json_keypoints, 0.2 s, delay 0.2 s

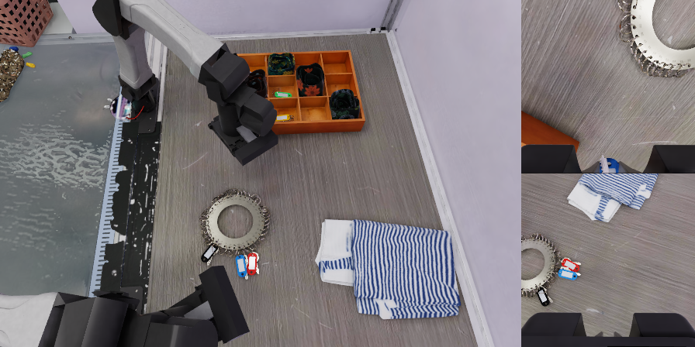R 202 -314 187, 52 19 -83, 34 -94 -1, 12. L 242 120 94, 2 -3 -100, -85 -53 0, 18. Camera 291 -361 832, 3 45 -89, 100 -7 0
{"right": {"points": [139.0, -337.4, 287.0, 196.1, -299.1, 187.4, 207.0, -329.1, 187.2]}, "left": {"points": [239.9, 124.1, 214.4, 226.3, 109.9, 94.5, 258.7, 130.2, 94.5]}}

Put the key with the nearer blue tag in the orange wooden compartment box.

{"right": {"points": [139.0, -337.4, 287.0, 196.1, -299.0, 187.4, 207.0, -329.2, 187.2]}, "left": {"points": [262.5, 163.6, 223.0, 264.4, 150.1, 103.3, 276.0, 166.3, 103.3]}}
